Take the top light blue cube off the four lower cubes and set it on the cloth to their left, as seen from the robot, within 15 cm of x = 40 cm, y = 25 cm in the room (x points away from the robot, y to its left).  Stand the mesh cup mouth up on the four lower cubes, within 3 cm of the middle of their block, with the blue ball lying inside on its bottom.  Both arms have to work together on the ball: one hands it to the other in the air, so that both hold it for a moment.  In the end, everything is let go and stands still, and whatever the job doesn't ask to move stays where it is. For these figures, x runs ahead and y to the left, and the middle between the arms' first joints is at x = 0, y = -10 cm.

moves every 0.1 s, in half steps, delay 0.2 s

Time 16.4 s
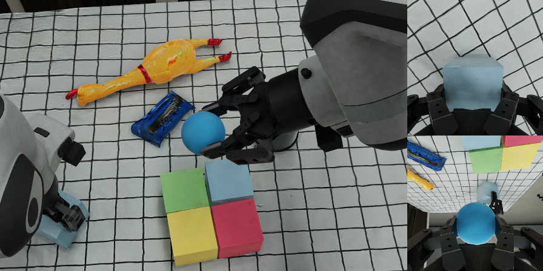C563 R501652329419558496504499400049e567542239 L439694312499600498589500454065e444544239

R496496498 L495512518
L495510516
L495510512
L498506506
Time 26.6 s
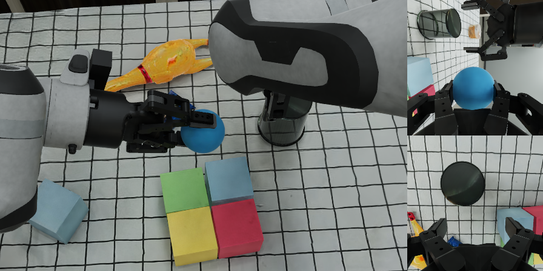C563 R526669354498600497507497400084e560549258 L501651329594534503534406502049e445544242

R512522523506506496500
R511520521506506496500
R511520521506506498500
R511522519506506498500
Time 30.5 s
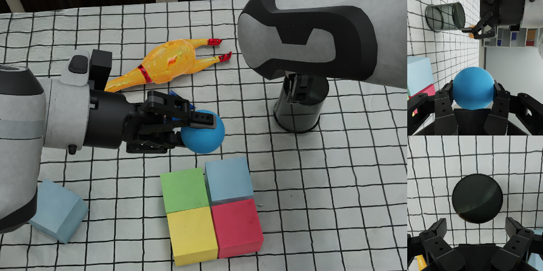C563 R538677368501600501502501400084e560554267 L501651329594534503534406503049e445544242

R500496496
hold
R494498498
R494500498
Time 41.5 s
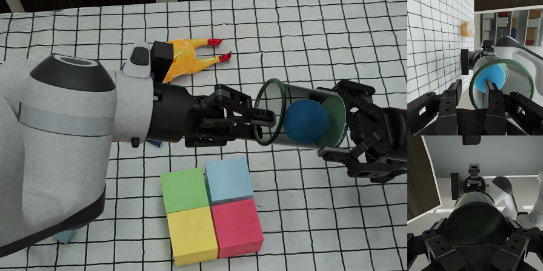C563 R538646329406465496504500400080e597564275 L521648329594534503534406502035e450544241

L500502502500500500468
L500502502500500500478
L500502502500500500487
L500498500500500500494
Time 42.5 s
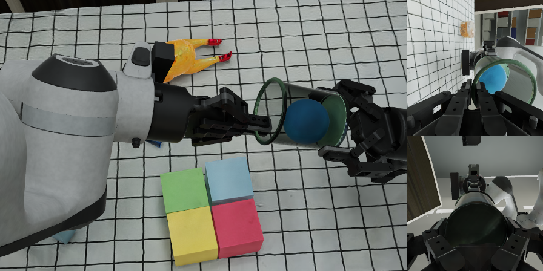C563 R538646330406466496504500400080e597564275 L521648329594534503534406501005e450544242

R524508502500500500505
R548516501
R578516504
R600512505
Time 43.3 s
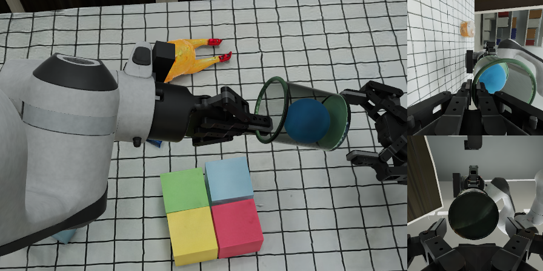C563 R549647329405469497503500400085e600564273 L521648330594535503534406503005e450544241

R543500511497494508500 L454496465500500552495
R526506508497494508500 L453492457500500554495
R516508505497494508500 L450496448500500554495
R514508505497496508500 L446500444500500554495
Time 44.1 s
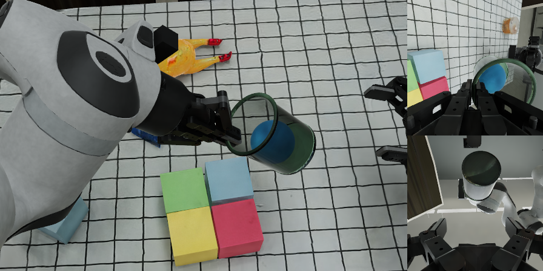C563 R558645330406467496504500400085e603566273 L510650325568573500573432504005e451541226

R506500502 L439514450502498554495
L437520453500498554495
R498496500 L435526457500498556495
R496494498 L438536464502498556495
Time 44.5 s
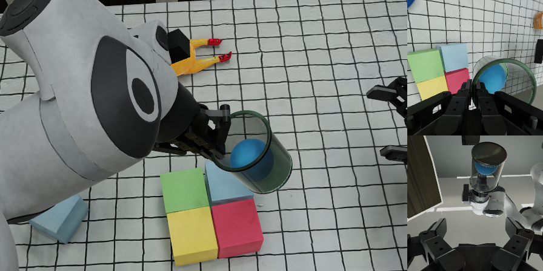C563 R559647331406465495505500400085e605569275 L504651320546589499589454504005e452540218

R496496498 L444544470502500556495
R496496498 L456552477502500556495
R498496498 L461556481500500554495
R498496498 L472556492501498538495
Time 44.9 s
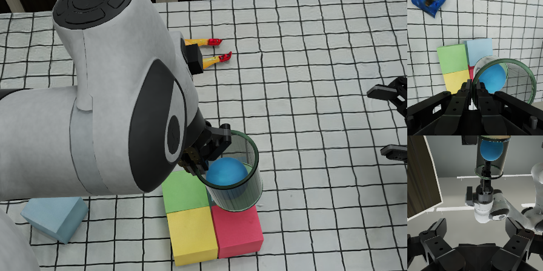C563 R559647331406465495505500400085e605569275 L498655317520598498598480505005e455541215

R498496498 L482556501500498522495
R498498498 L485552507499500510495
R498498498 L484550505
L484538501
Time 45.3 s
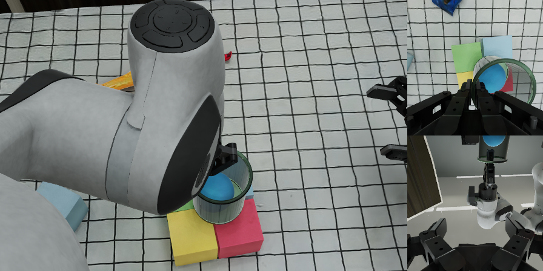C563 R559646331406465495505500400085e605569275 L496661315502600499600498505005e457541218

L484528495
R498500496 L484518493
R498502496 L485512491
L482510493502500504540
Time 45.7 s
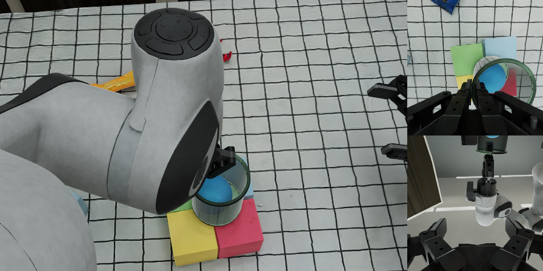C563 R559646331406466495505500400085e605568275 L496666316502600498600498505005e457541222

L482510493502500504540
L482508493502500504540
L483508491502500504540
L483488491502502504540
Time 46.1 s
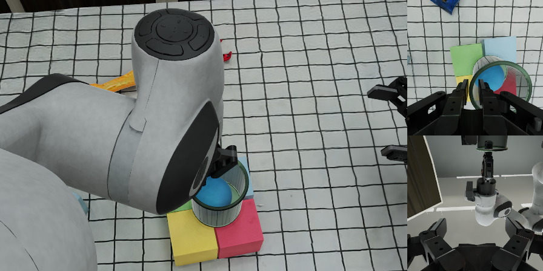C563 R559646330406465495505500400085e605568274 L496666316502600498600498505020e457541222

L485466491502502504540
L488440493502502504540
L491426491500502502533
L493422489498502502524
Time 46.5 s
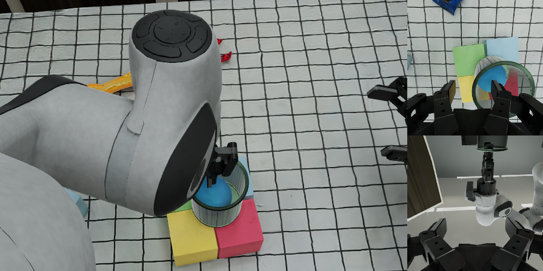C563 R559646330406466495505499400085e605568274 L494665316501600499600499506056e457541221

L497432490496502500515
L499440490494502498506
L499452488492502497500
L501458488492502495500
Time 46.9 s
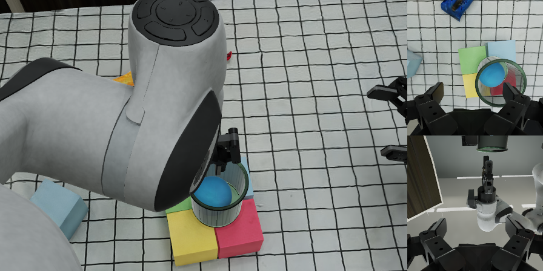C563 R559646330406466495505499400085e605568274 L493656316498600502600502506085e458541214

L503462488492504495500
L503464488492504495500
L503466488492504495500
L505466488492504495500
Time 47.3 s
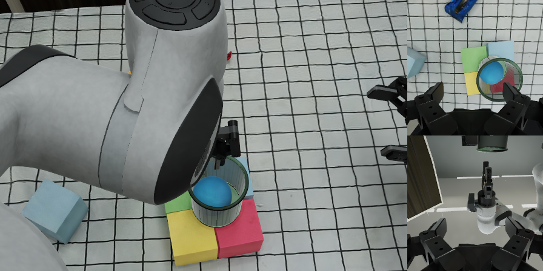C563 R559646330406466495505499400085e605568274 L493652316498600502600502506085e458541211

L505468488492504493500
L505474488492504493500
L505478486492504493500
L505482486492504495500
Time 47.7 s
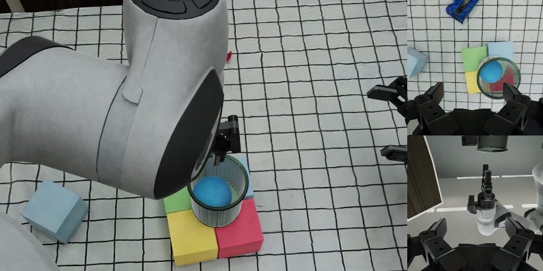C563 R559646330406466495505499400085e605568274 L493649316497600502600502506085e458541210

L505484486492504495500
L507484486492504495500
L507484486492504495500
L507486488494502496500
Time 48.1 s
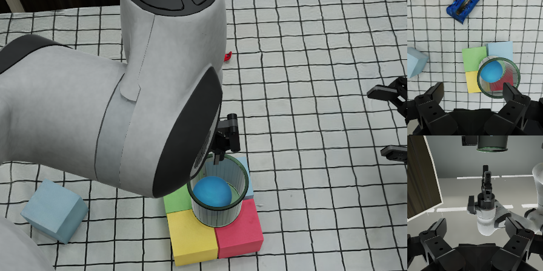C563 R559646330406466495505499400085e605568274 L493649316498600502600502506085e458541209

L505490492
L504496494
hold
hold
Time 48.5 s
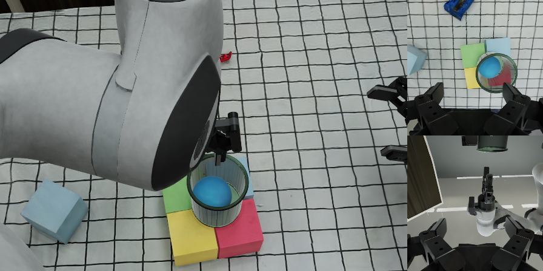C563 R559646330406466495505499400085e605568274 L493647315499600499600501505085e458541209

hold
hold
hold
hold
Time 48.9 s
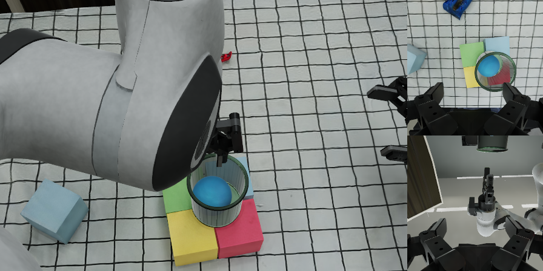C563 R559646330406466495505500400085e605568274 L494646315500600499600500505085e457541208

hold
hold
hold
hold
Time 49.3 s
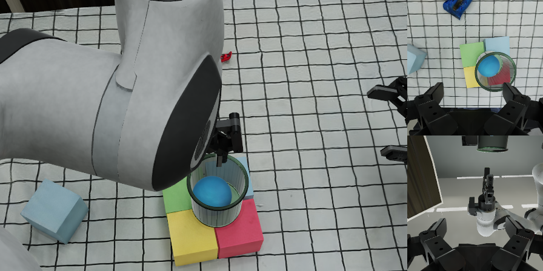C563 R559646330406466495505500400085e605568274 L494646315500600499600500505085e457541208

hold
hold
hold
hold
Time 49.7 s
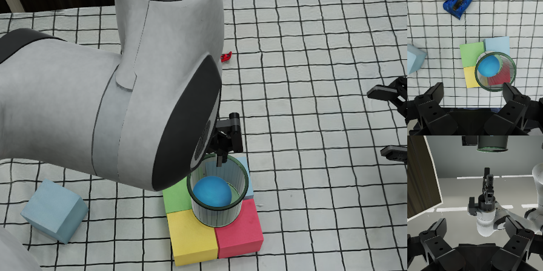C563 R559646330406466495505500400085e605568274 L494646315500600499600500505085e457541208

hold
hold
hold
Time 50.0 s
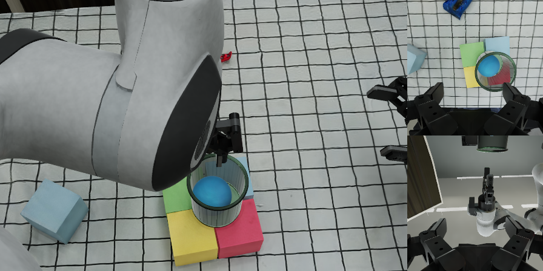C563 R559646330406466495505500400085e605568274 L494646315500600499600500505085e457541208

hold
hold
hold
hold
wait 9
done
